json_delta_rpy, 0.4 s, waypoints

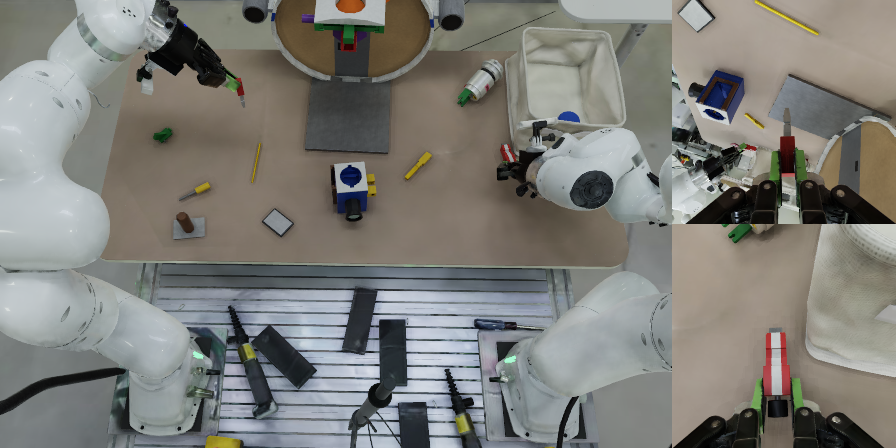R 427 -358 39, 63 12 -77, 18 -98 -1, 22. L 502 259 233, -4 -61 -79, 93 27 -26, 13. Camera -245 18 1165, 42 2 -91, 2 -100 -1

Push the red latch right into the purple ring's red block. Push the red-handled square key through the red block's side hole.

{"right": {"position": {"x": 13.3, "y": 132.1, "z": 65.4}, "rotation": {"roll": -4.2, "pitch": -11.6, "yaw": 0.1}, "grip": 0.00}, "left": {"position": {"x": 12.9, "y": -26.3, "z": 24.7}, "rotation": {"roll": -15.4, "pitch": 17.9, "yaw": 13.8}, "grip": 0.00}}
